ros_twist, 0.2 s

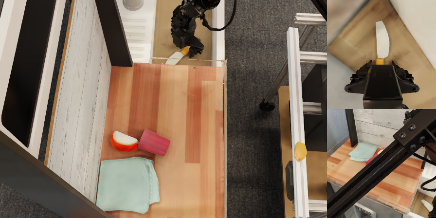R 312 -199 -90, -1 2 -100, 79 -61 -2, 37. Camera 317 322 782, 4 -37 -93, -100 -10 0

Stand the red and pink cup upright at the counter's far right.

twist: {linear: {x: 0.001, y: -0.003, z: 0.152}, angular: {x: -0.01, y: -0.01, z: 0.00}}
gripper: {position: 0.038}
